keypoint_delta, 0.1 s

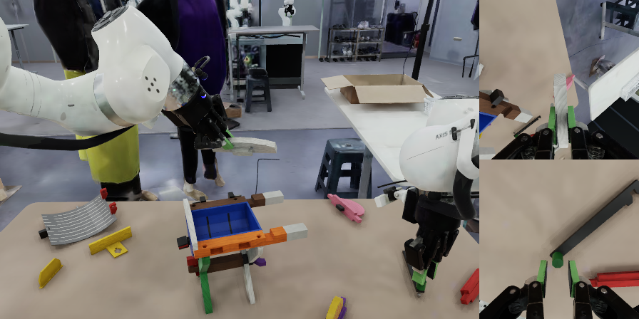R 350 511 526, -4 99 -12, 85 10 52, 30. L -32 301 712, 47 77 43, 19 -56 81, 14. Camera 567, -1 44 90, 100 2 0

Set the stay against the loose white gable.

R499508500496500497504501502 L500500500497508488503492512
